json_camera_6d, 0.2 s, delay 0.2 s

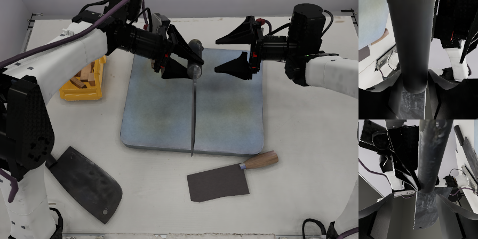R 96 -146 637, -99 -4 12, 5 76 65, 64. L 32 -121 644, 91 20 37, 40 -70 -60, 38. Camera 736, -3 -43 -90
{"right": {"position": [0.096, -0.146, 0.637], "rotation": [0.119, -0.649, 0.751, 0.045, 0.759, 0.649], "gripper": 0.064}, "left": {"position": [0.032, -0.121, 0.644], "rotation": [-0.142, -0.689, 0.711, 0.396, -0.697, -0.597], "gripper": 0.038}}

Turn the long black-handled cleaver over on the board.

{"right": {"position": [0.096, -0.146, 0.637], "rotation": [0.120, -0.650, 0.751, 0.045, 0.759, 0.650], "gripper": 0.064}, "left": {"position": [0.034, -0.124, 0.613], "rotation": [-0.054, -0.703, 0.709, 0.334, -0.682, -0.650], "gripper": 0.000}}
